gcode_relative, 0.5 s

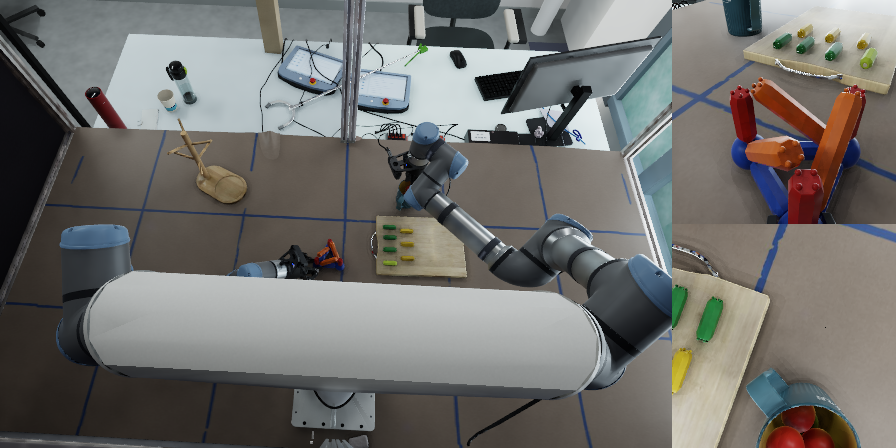R 699 -247 129, 1 0 -100, 94 34 1, 39. L 400 90 20, 39 -67 -63, -86 -50 0, 34. Camera -144 5 1489, 44 1 -90, 4 -100 1

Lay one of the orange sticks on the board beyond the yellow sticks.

T1 G91 G1 X0.2 Y-0.5 Z-0.2 A0.0 B0.0 C0.0 S38.7
T2 G91 G1 X0.0 Y0.0 Z0.0 A0.0 B0.0 C0.0 S0.3
